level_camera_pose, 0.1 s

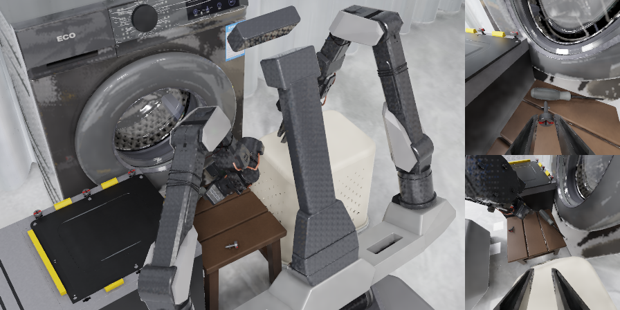R 139 1001 1175, -45 88 -13, -27 0 96, 19. L -62 1111 1059, -53 77 35, 57 2 82, 17. Camera 1467, 0 67 74, 100 0 0
R535750544455588487473500596019 L484778515447577535557502582017

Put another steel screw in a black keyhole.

R535750544455588487472500596019 L478766506455584530559503581000
